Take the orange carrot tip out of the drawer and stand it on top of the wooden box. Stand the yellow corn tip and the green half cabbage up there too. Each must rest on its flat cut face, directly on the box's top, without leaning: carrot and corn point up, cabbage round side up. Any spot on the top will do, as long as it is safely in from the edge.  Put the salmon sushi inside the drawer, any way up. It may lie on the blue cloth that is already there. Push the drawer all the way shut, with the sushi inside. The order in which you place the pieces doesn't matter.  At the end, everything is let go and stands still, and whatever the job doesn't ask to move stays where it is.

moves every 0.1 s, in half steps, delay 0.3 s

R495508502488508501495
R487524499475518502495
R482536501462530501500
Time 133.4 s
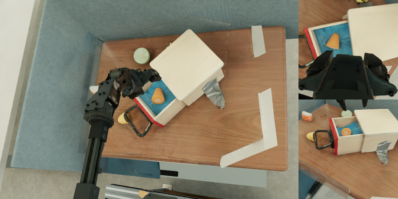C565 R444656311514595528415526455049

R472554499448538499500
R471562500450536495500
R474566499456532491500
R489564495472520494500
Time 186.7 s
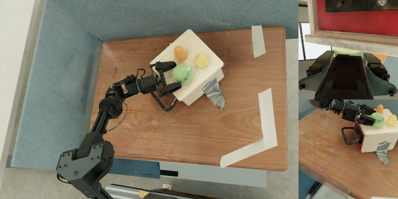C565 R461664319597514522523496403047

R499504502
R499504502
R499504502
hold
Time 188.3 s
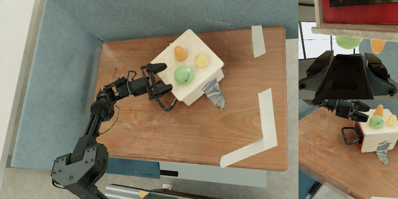C565 R454660317597513522523497403049

R475480498
R487486501
R491490500
R494490499
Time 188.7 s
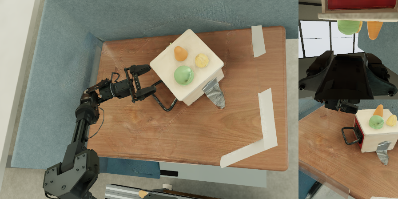C565 R446655315596513523524497403049

R494490499
R494490499
R493492501
R496496500
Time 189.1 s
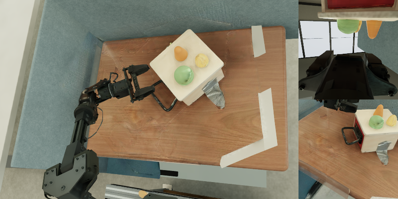C565 R446654315596513523524497403049

hold
hold
hold
hold
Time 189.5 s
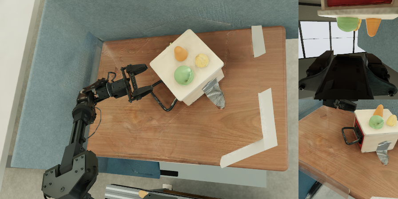C565 R445653315596513523524498403049

hold
hold
hold
hold
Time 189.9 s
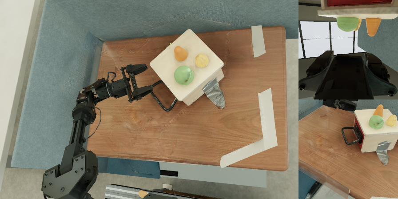C565 R445653315596513523524498403049

hold
hold
hold
hold
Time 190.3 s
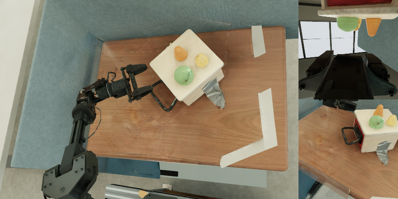C565 R445653315596513523524498403049

hold
hold
hold
hold
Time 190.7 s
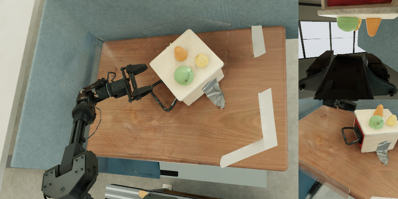C565 R445653315596513523524498403049

done
